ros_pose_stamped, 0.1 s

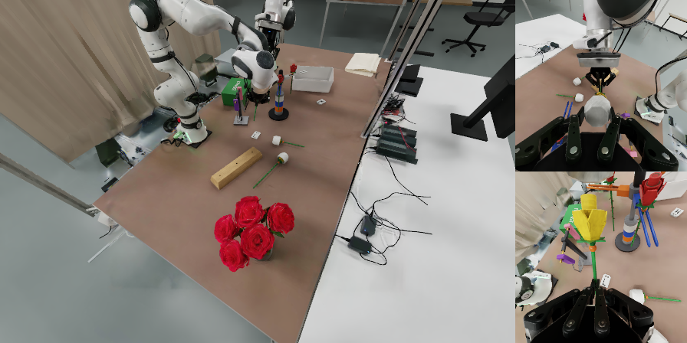R 376 -343 265, -36 37 -86, 89 41 -20, 6. L 349 -211 408, 13 -66 -74, -89 -41 21, 54. Camera 871 -1132 882, -33 50 -80, 86 50 -5
right_pose: {position: {x: 0.3759, y: -0.3429, z: 0.2649}, orientation: {x: -0.540, y: -0.798, z: -0.052, w: 0.262}}
right_gripper: {position: 0.0062}
left_pose: {position: {x: 0.3486, y: -0.2109, z: 0.4077}, orientation: {x: 0.804, y: -0.474, z: 0.237, w: 0.270}}
left_gripper: {position: 0.0542}

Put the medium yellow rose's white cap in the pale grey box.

right_pose: {position: {x: 0.3933, y: -0.3357, z: 0.2547}, orientation: {x: -0.529, y: -0.790, z: -0.091, w: 0.296}}
right_gripper: {position: 0.0001}
left_pose: {position: {x: 0.3508, y: -0.1885, z: 0.4121}, orientation: {x: 0.833, y: -0.433, z: 0.215, w: 0.269}}
left_gripper: {position: 0.0144}
